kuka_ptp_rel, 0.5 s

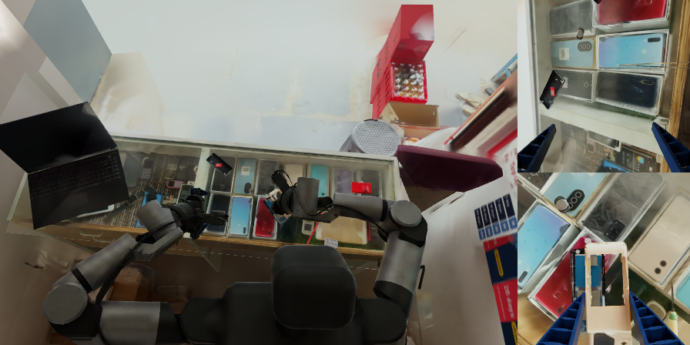R joints -83 -45 70 -107 115 -74 140, 412 -6 52, 31 21 -93, 56 -83 0, 46. L joints -88 113 -84 -136 -89 -42 -43, 356 267 138, 46 -26 -85, -87 2 -49, 101. Camera 0 56 1172, 43 3 -90, 2 -100 -2

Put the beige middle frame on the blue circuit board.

R: PTP_REL {A1 1.17, A2 3.62, A3 2.13, A4 0.88, A5 3.61, A6 0.68, A7 2.81}
R: GRIP(34.0)
L: GRIP(101.0)
